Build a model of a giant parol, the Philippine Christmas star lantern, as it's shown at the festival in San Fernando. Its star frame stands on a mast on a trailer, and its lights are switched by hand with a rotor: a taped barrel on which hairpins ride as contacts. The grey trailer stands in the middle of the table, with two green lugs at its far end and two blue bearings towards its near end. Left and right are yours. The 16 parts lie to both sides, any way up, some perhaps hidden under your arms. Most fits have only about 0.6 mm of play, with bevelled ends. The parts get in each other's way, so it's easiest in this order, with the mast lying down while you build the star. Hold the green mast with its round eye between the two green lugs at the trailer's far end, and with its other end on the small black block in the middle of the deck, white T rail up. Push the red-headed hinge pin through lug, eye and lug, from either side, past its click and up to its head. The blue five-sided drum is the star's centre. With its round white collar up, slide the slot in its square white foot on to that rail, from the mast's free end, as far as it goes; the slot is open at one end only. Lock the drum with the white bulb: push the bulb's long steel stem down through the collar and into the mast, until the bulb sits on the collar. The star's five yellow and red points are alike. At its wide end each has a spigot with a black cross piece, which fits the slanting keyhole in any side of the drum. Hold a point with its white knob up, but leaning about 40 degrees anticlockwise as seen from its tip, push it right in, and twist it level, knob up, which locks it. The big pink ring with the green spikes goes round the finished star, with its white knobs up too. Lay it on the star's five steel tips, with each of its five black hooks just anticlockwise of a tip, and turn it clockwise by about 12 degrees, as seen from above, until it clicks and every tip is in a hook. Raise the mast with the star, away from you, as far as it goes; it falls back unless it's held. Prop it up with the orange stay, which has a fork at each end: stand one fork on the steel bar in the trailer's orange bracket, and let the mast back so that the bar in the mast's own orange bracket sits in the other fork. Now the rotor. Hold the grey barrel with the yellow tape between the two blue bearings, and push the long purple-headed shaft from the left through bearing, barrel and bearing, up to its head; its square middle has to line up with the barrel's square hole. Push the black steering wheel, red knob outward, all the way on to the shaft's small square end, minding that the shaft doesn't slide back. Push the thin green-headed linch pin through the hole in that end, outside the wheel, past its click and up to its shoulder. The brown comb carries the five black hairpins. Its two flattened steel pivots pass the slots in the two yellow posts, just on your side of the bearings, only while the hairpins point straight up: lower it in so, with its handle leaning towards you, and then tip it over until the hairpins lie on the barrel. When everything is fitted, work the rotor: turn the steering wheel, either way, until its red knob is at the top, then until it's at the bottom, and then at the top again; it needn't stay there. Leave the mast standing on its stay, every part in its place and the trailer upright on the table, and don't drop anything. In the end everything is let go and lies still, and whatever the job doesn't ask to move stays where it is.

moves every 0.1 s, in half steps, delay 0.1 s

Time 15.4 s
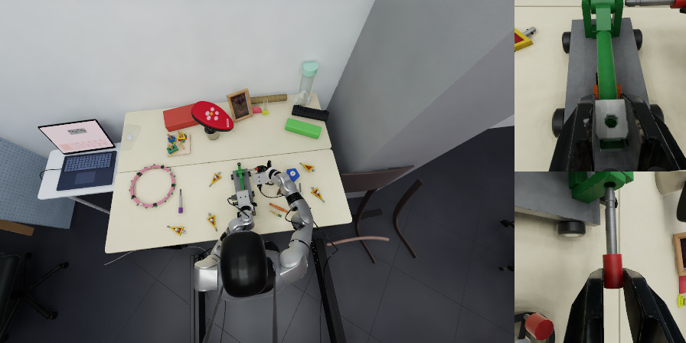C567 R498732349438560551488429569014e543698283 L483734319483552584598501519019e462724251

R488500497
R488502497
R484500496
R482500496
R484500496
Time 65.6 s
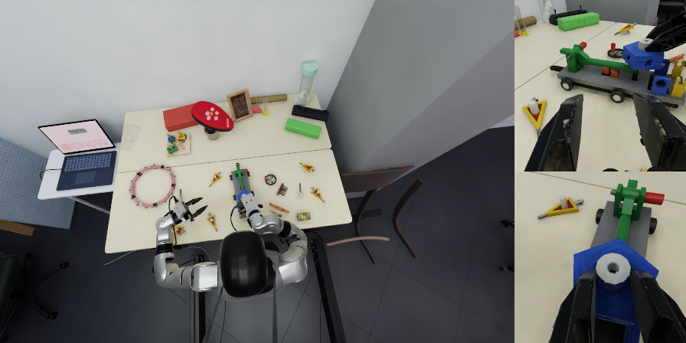C567 R484724311459551576588500548025e539716268 L443717303581514557558500419038e420703234

R496500516
R496500518
R498500514
R498500512
R499500510
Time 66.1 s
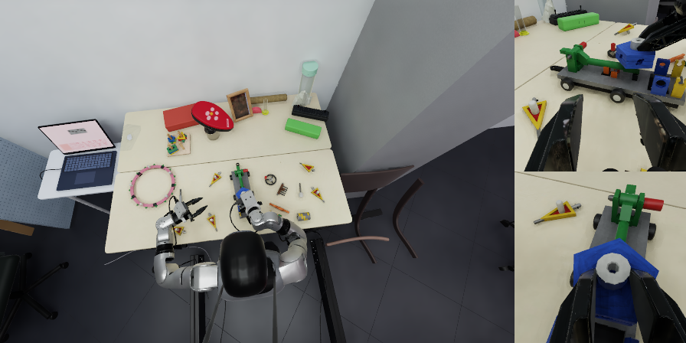C567 R484724314459550576588499548025e539715269 L443717303581514557558500419038e420703234

R499500510
R499500506
hold
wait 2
R500500502500502500514
R500500502500502500508
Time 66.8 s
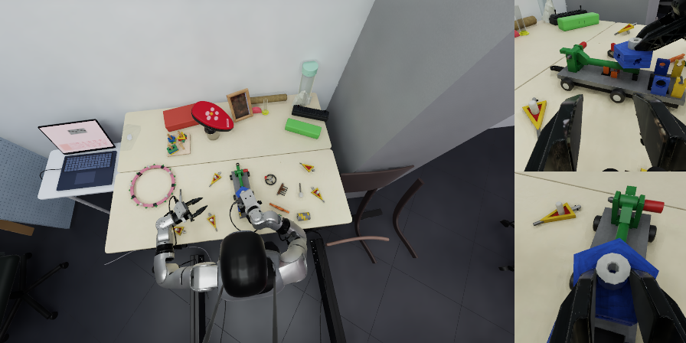C567 R483724315459550576588500548025e539715270 L443717303581514557558500419038e420703234

R501500504500502498506
hold
hold
hold
hold
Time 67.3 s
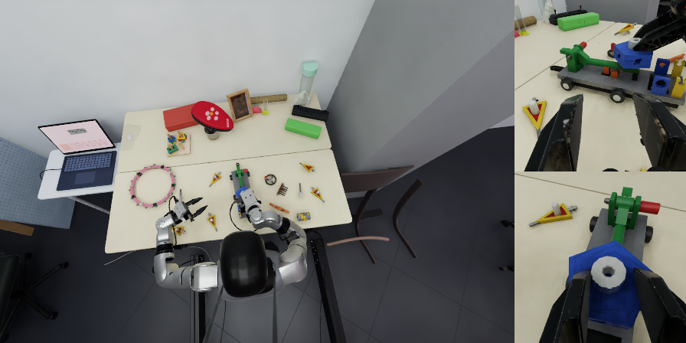C567 R484724316460550577588499547033e539715270 L443717303581514557558500419038e420703234

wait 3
R505494489
R511486477
R529480465498502502500
R545478459494504503500
R564490472490508503500
R574502485488512500500
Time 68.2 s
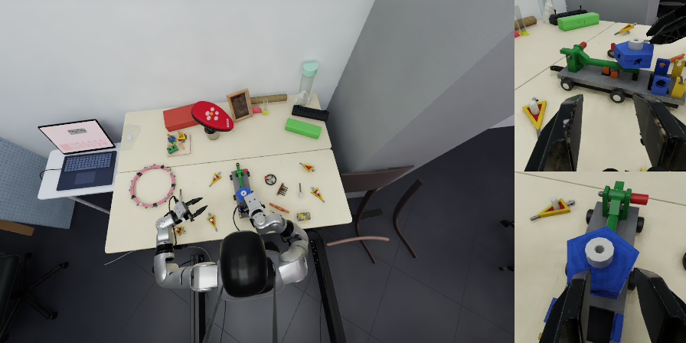C567 R490721310462552576589500545033e542715267 L443717303581514557558500419038e420703234

R573510495488512500500
R573512499488514500510
R574516503488516500510
R572516505490516499506
R574518507490516499510
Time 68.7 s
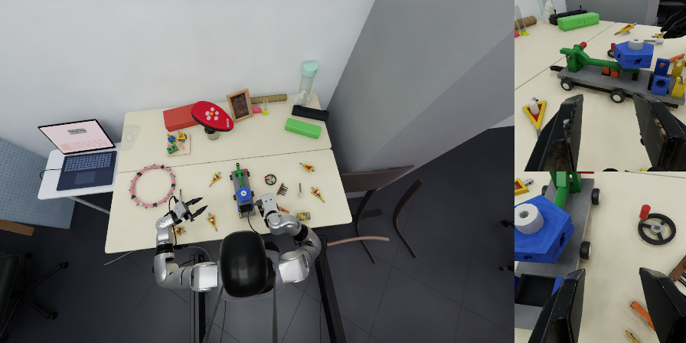C567 R507725309472560574594502534042e554713261 L443717303581514557558500419038e420703234

R576518508490518499509
R575520510490518499505
R575520511490518497500
R579520512490520497500
R579520514490520497500
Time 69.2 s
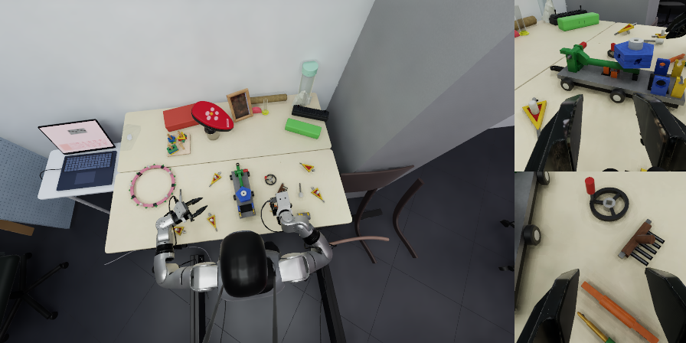C567 R523729310482567572597502523051e562709254 L443717303581514557558500419038e420703234

R583518514488520497500
R583518514488518497500
R579518512488518497500
R553512509492512497500
R547512510494512497500
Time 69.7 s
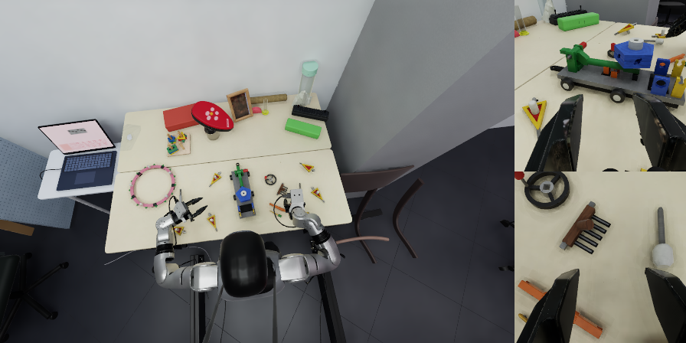C567 R539734312492574567599501510051e566704250 L443717303581514557558500419038e420703234

R543514507494510497500
R545514508494510497500
R539510507494510497500
R535508506496508498500
R530506506496508498500
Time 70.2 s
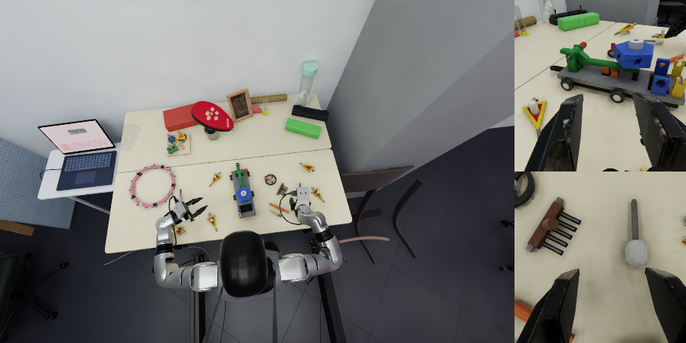C567 R546737314496577564600502504051e567703250 L443717303581514557558500419038e420703234

R528504505498506498500
R526504505496506498500
R528502505498506498500e498504502
R526502505498506498500e496506501
R520500503
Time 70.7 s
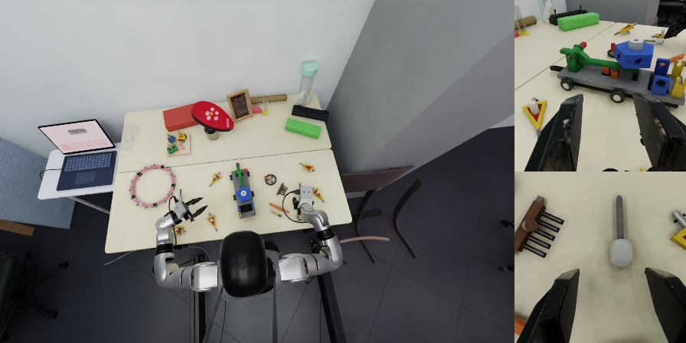C567 R549739314498579562600502501051e567703251 L443717303581514557558500419038e420703234

R514498502
R508498501
R508498501
R508498501
R508498501
R508498501
R506498501
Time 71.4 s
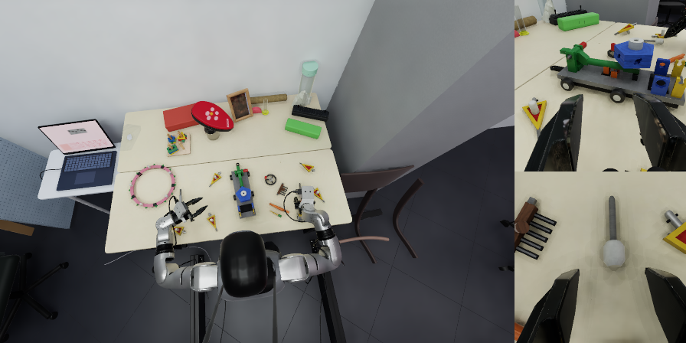C567 R551739315499579562600501500051e567703251 L443717303581514557558500419038e420703234

hold
hold
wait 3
R499514508
R500524514
R500528514
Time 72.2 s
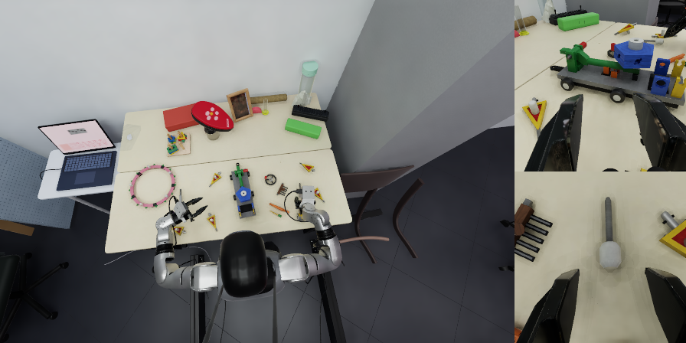C567 R552739315500579562600501499051e567703251 L443717303581514557558500419038e420703234

R498526512
R497522512
R497518512500498498500
R497514508
R495514507
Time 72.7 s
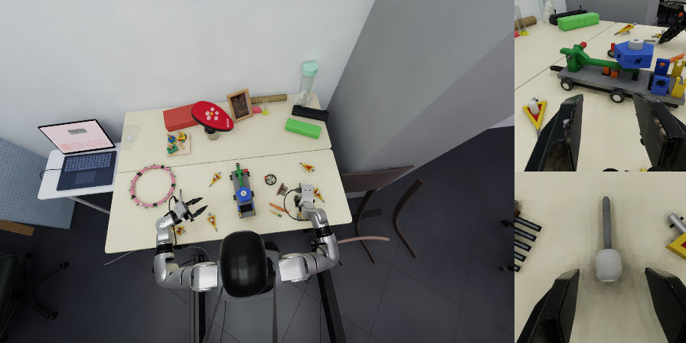C567 R552744318501579562600500499051e566705252 L443717303581514557558500419038e420703234

R493514509
R495514511
R495512507
R496508503
R494504501
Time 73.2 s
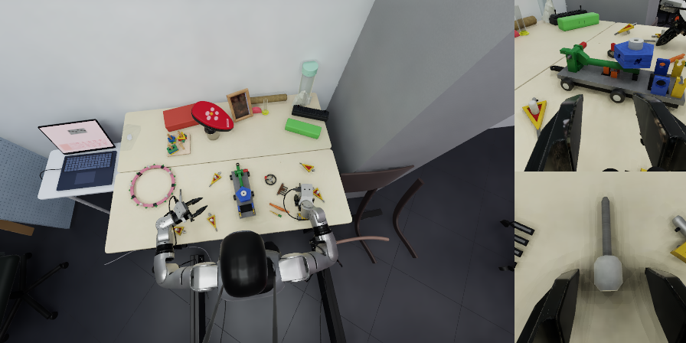C567 R553746319501579562600499499051e565705254 L443717303581514557558500419038e420703234

R494502501
R492500503
R492500501500500502460
R496500501500500502460
R498502500498500500464
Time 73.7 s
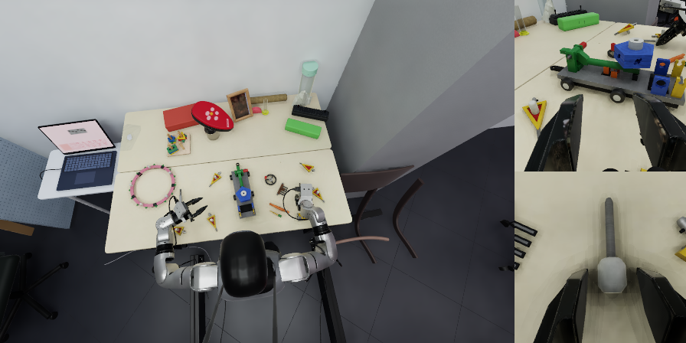C567 R552746320501579562600500499028e565706254 L443717303581514557558500419038e420703234

R498500500498500500482
R498500500500500500482
R498502498500500502482
hold
hold
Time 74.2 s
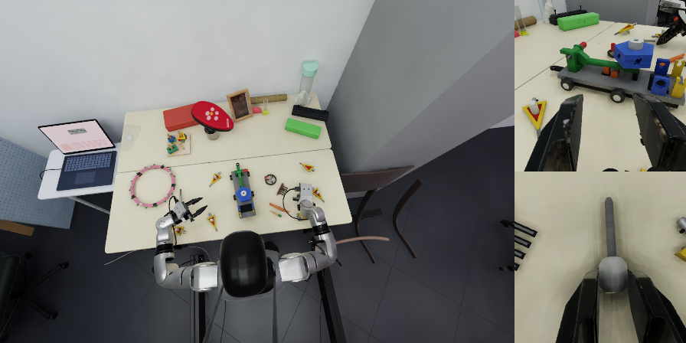C567 R552746320501579562600499499020e565706254 L443717303581514557558500419038e420703234

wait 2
R500482500
R500464500
R494448501511500495490
R487438504523500493490
R477438505536498488490
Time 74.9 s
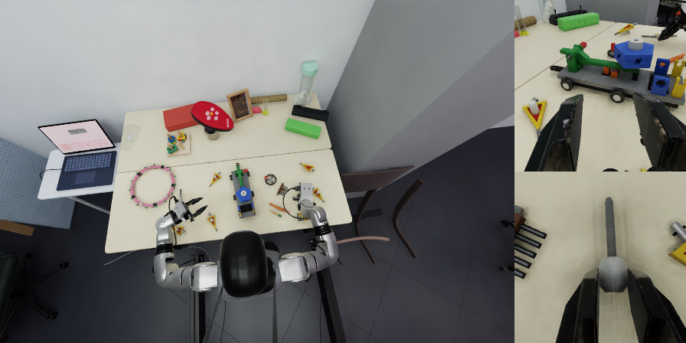C567 R551742319501578563600499499020e565705254 L443717303581514557558500419038e420703234

R471438506542498487490
R469440508548498484490
R471440508550498484490
R469444506550494484490
R469444506548492484490
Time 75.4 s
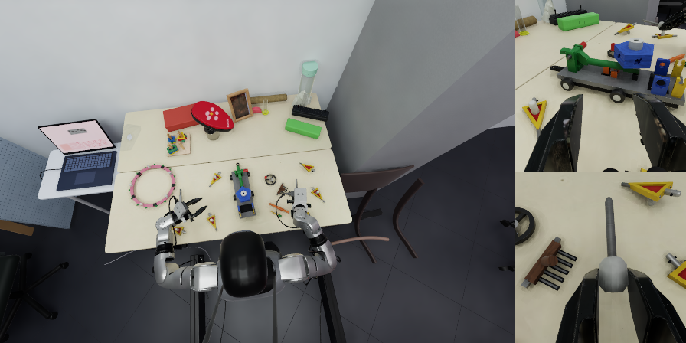C567 R545731319506556583599490500020e564709247 L443717303581514557558500419038e420703234

R467448506548490486490
R467450504548488486490
R469454502548488486490
R468456502548486486490
R466458502546484484490
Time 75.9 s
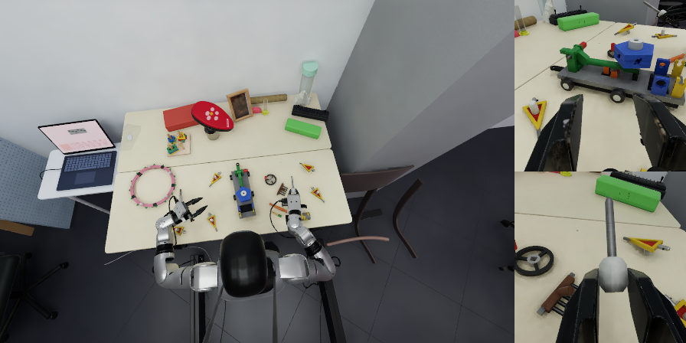C567 R539722320503525597598479502020e563710241 L443717303581514557558500419038e420703234

R468462500544482483490
R468466500545482481490
R468470498545480481490
R466472496543480481490
R465472494541478479490
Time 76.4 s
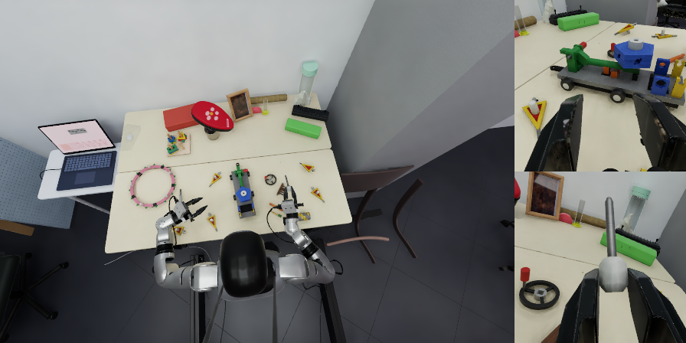C567 R533715321492494600594465505020e562711239 L443717303581514557558500419038e420703234

R463474493539478479490
R463476493539478479490
R465478492539478477490
R467480490537478476490
R467482490535478476490
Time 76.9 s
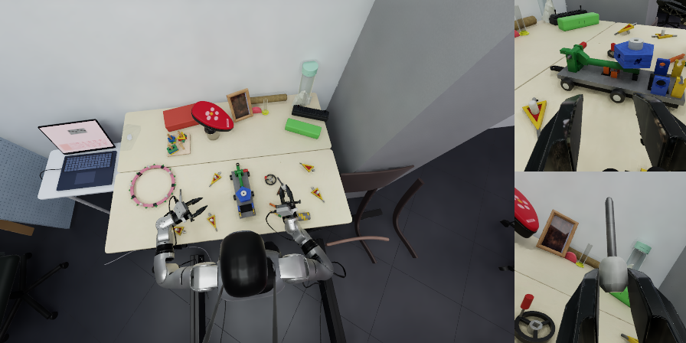C567 R526709320473467590585447506020e561712243 L443717303581514557558500419038e420703234

R467484490536476474490
R467486492534476472490
R469488490534478472490
R469488490532478472490
R471490490532478472490
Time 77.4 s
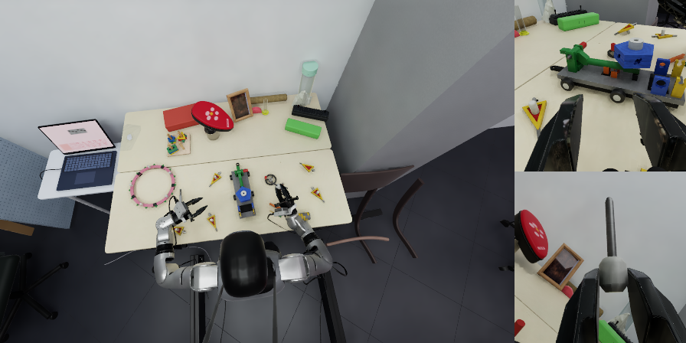C567 R520706320453454575573432503020e561711249 L443717303581514557558500419038e420703234

R471492490530478470490
R473494493528478469490
R473492493528480469490
R475492493528480469490
R475494493528480469490
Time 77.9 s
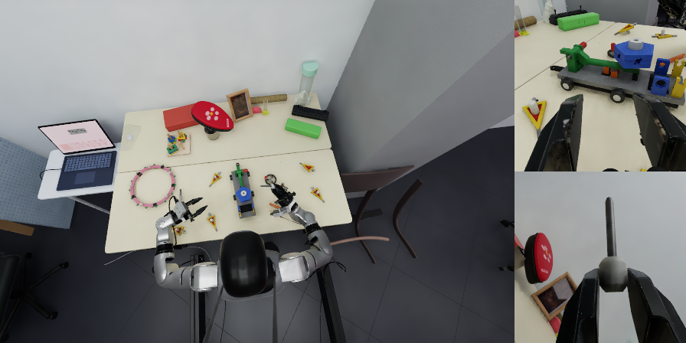C567 R514703319432452555556417496020e561709257 L443717303581514557558500419038e420703234

R476496495528480467490
R476498495526482467490
R478498495527484465490
R478496495526484467490
R478496497527484465490
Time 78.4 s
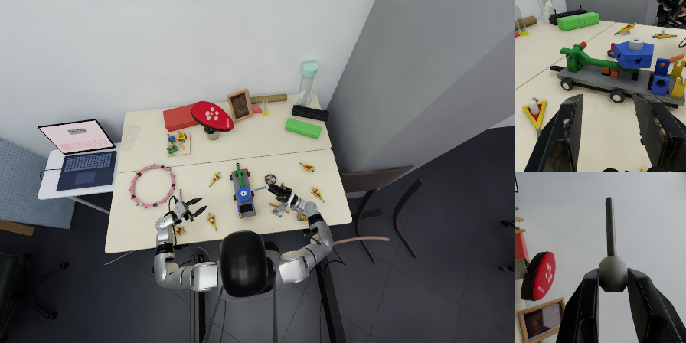C567 R508701318415461535535408483020e561704264 L443717303581514557558500419038e420703234

R478496499527484465490
R480498499527486465490
R480498497525488465490
R480498497525488463490
R478496497527488463490
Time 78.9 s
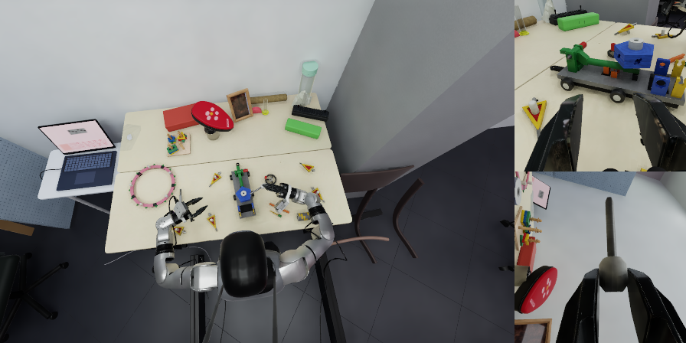C567 R503701317404480518513406468020e561698270 L443717303581514557558500419038e420703234

R478498499527488463490
R478500499527490463490
R478500499527490463490
R478498499527492463490
R480498499527494463490
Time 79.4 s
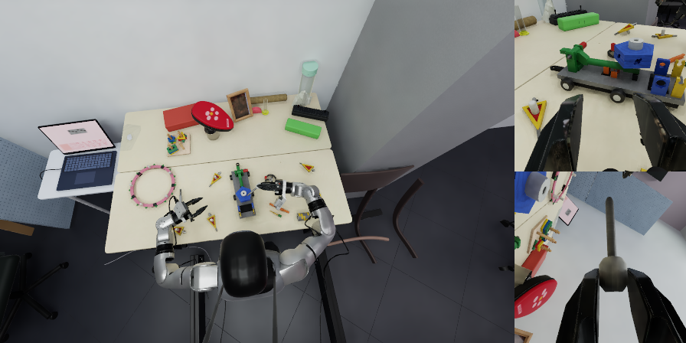C567 R498701317400506508491414449020e560692274 L443717303581514557558500419038e420703234

R478500499527494463490
R478500499527494461490
R478500501529496461490
R478502499529498461490
R478502499529498463490
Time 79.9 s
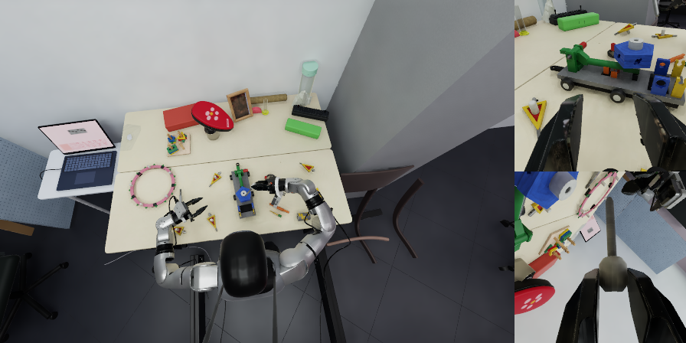C567 R493701317406533507471432433020e559686277 L443717303581514557558500419038e420703234

R478500499529498463490
R478502499529500463490
R476504499529500463490
R474504497529500465490
R476502495529500465490
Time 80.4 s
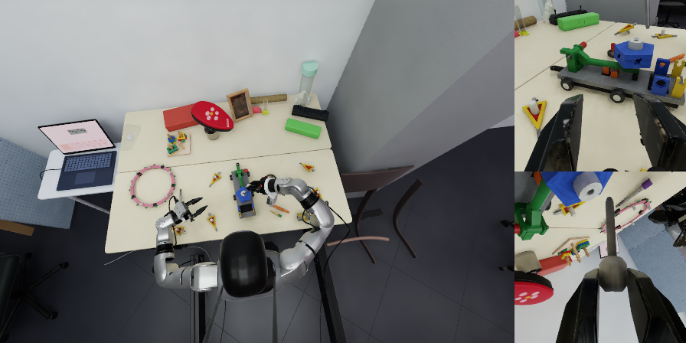C567 R488703316419556516456459420020e556682280 L443717303581514557558500419038e420703234

R486500496519500478490
R488500497517500480490
R488500500519502480490
R484498498521500480490
R486502498521500478490
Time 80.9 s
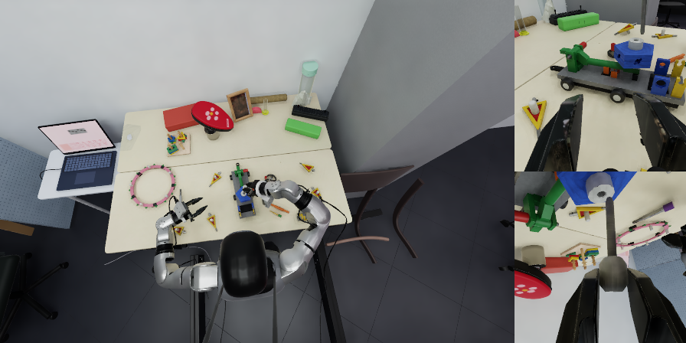C567 R484704315431567526451482415020e553679283 L443717303581514557558500419038e420703234

R486502498521500478490
R486500498521500478490
R492498499514502486490
R498496502507502493490
R500494502
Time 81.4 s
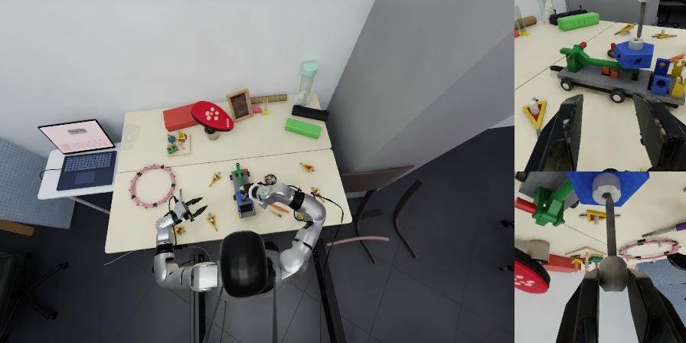C567 R482705314440572535450500414020e549678286 L443717303581514557558500419038e420703234

R498492504
R498492504
R498492504
R498494504
R500496502
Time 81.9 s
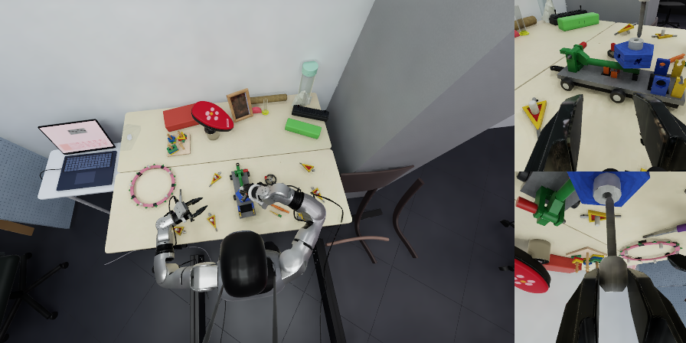C567 R482705314441572535450501414020e549677286 L443717303581514557558500419038e420703234

hold
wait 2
R502502502499500504490
R501506504
R501506504
R499506504
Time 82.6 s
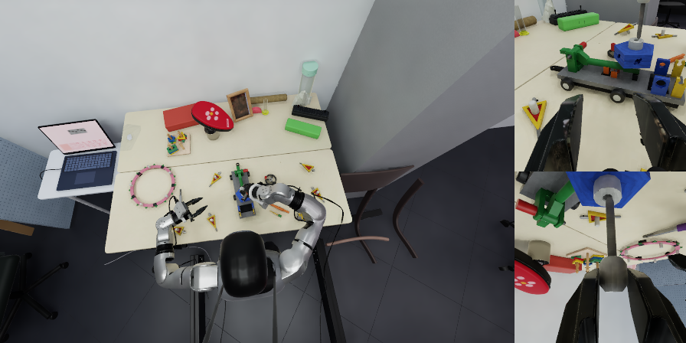C567 R482705315440572535449500414020e549678286 L443717303581514557558500419038e420703234

R500510502
R499512504
R498514502
R498518500
R498520500
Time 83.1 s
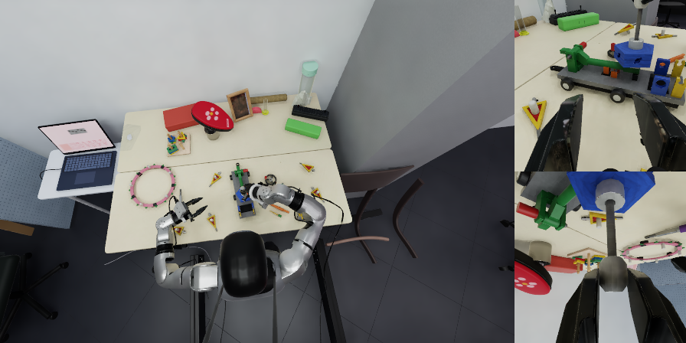C567 R482708315440572535449500414020e549679285 L443717303581514557558500419038e420703234

R498514500
R498512500
R498514500
R498518500
R498514500
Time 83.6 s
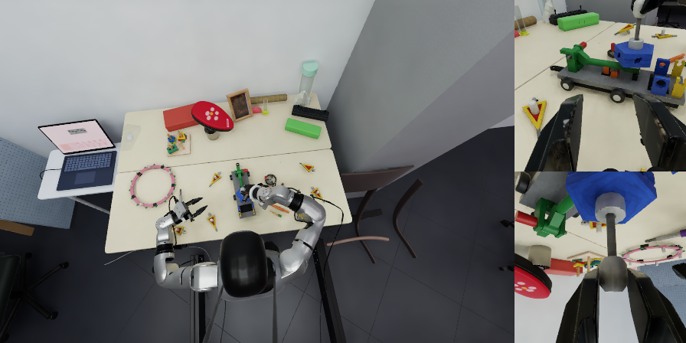C567 R482711315440572535449500414020e550681285 L443717303581514557558500419038e420703234

R498514500
R500516500
R500518500
R498512500
R498514500
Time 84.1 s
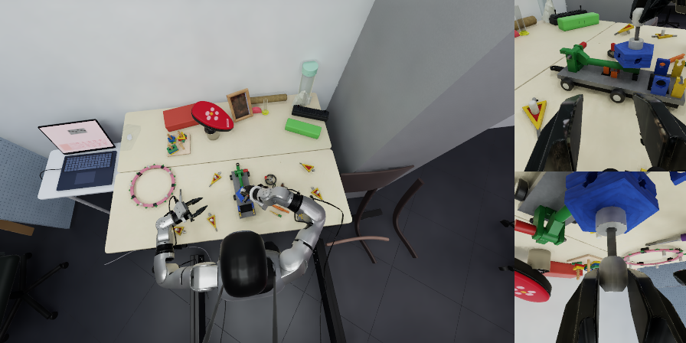C567 R482714315440572535449499414020e550683285 L443717303581514557558500419038e420703234

R498516500
R500518500
R500512500
R498514500
R498516500
